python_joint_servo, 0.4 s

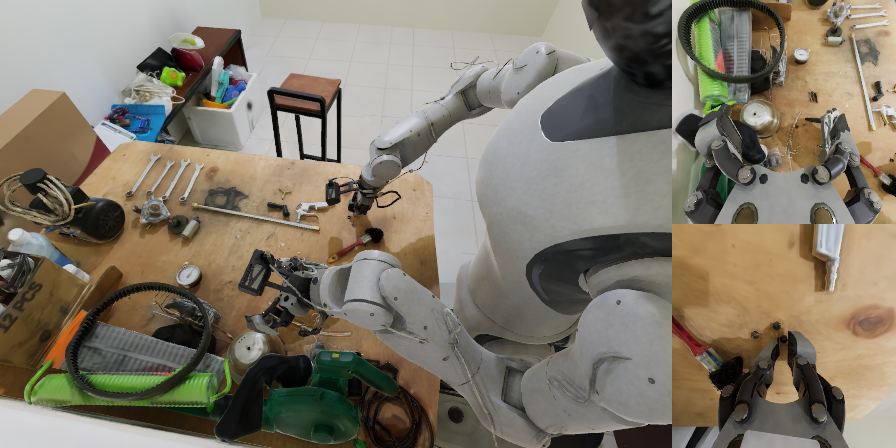R joints -67 -32 42 -113 -35 36 61, 332 -250 12, 25 5 -97, 18 -98 0, 10. L joints 81 -89 -72 -123 95 12 -67, 479 137 228, 83 -8 -56, -9 -100 1, 120. Camera 304 355 812, 9 -57 -82, -99 -15 0
right.servo_j([-1.169, -0.562, 0.735, -1.979, -0.612, 0.628, 1.073])
right.gripper.move(0.010)
left.servo_j([1.411, -1.559, -1.257, -2.140, 1.655, 0.202, -1.162])
left.gripper.move(0.120)

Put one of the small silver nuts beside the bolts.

right.servo_j([-1.133, -0.512, 0.764, -2.067, -0.590, 0.660, 1.154])
right.gripper.move(0.000)
left.gripper.move(0.121)
